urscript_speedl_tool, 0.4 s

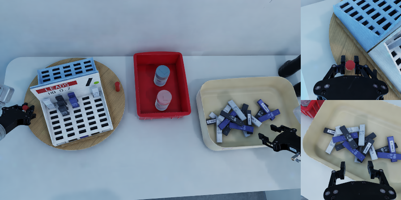R 441 728 183, -34 77 54, 85 0 53, 46. L -315 793 262, 25 67 70, 94 -1 -33, 17. Camera 868, 9 93 36, 100 -10 0

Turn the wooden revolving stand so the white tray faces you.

speedl(in_tool([0.001, 0.001, 0.000, 0.00, 0.00, 0.00]), a=5) # right
rq_move(91) # right
speedl(in_tool([0.017, -0.017, 0.020, -0.05, 0.02, 0.05]), a=5) # left
rq_move(198) # left
